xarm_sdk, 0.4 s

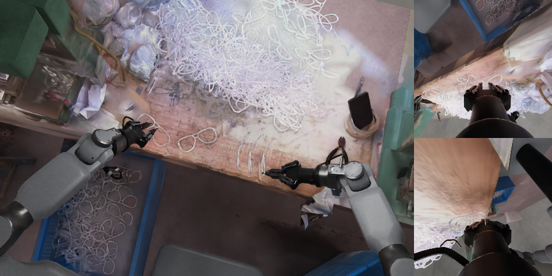R 503 -77 36, -9 87 -49, -98 1 20, 3. L 550 317 58, 56 -31 -77, 49 87 0, 20. Camera 194 47 1471, 25 6 -97, 27 -96 1
right.set_servo_cartesian([503.1, -76.5, 36.0, 157.8, 58.3, -109.6])
right.set_gripper_position(26)
left.set_servo_cartesian([549.6, 316.6, 57.8, 179.9, 39.9, 150.7])
left.set_gripper_position(197)

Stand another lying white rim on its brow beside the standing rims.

right.set_servo_cartesian([502.3, -76.3, 35.2, 157.3, 58.3, -110.3])
right.set_gripper_position(435)
left.set_servo_cartesian([548.6, 339.9, 58.3, 179.8, 39.5, 150.9])
left.set_gripper_position(96)
